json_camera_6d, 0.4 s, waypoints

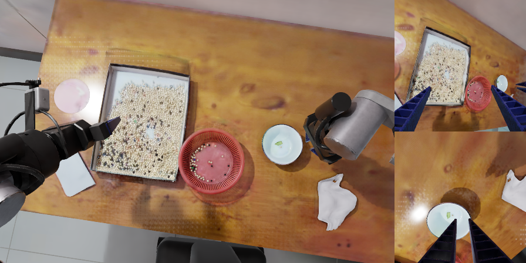R 300 35 901, 8 13 99, 42 89 -15, 22. L -212 -18 733, 38 -40 83, 87 -15 -47, 103. Camera 1002, 0 -17 -98
{"right": {"position": [0.300, 0.035, 0.901], "rotation": [0.904, -0.427, -0.012, 0.420, 0.894, -0.155], "gripper": 0.022}, "left": {"position": [-0.212, -0.018, 0.733], "rotation": [-0.309, -0.906, -0.289, 0.871, -0.147, -0.469], "gripper": 0.103}}

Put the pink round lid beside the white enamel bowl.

{"right": {"position": [0.384, 0.029, 0.841], "rotation": [0.906, -0.423, -0.015, 0.416, 0.895, -0.159], "gripper": 0.029}, "left": {"position": [-0.212, -0.018, 0.732], "rotation": [-0.311, -0.907, -0.283, 0.870, -0.152, -0.470], "gripper": 0.103}}
